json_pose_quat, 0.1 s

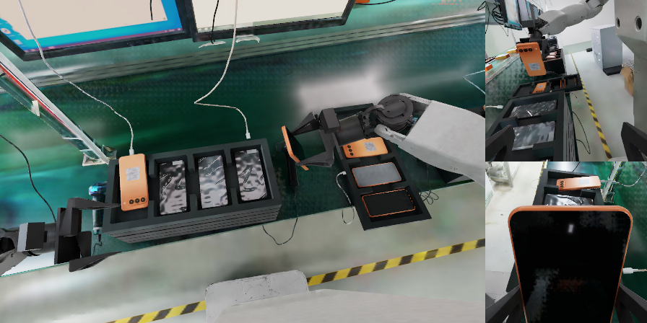R 436 -119 299, 2 89 -45, 99 4 11, 75. L 301 295 317, -1 -100 1, -98 1 -19, 89. Base. Head -9 63. Camera 168 49 803, 45 -6 -89, -15 -99 -1
{"right": {"position": [0.436, -0.119, 0.299], "rotation": [0.343, -0.571, -0.633, -0.395], "gripper": 0.075}, "left": {"position": [0.301, 0.295, 0.317], "rotation": [0.454, 0.446, -0.545, 0.546], "gripper": 0.089}, "base": [0.000, 0.000, 0.000], "head": [-0.150, 1.102]}

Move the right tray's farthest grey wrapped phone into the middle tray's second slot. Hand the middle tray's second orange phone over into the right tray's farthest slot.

{"right": {"position": [0.451, -0.167, 0.289], "rotation": [0.309, -0.599, -0.647, -0.356], "gripper": 0.035}, "left": {"position": [0.291, 0.308, 0.315], "rotation": [0.451, 0.454, -0.545, 0.542], "gripper": 0.090}}
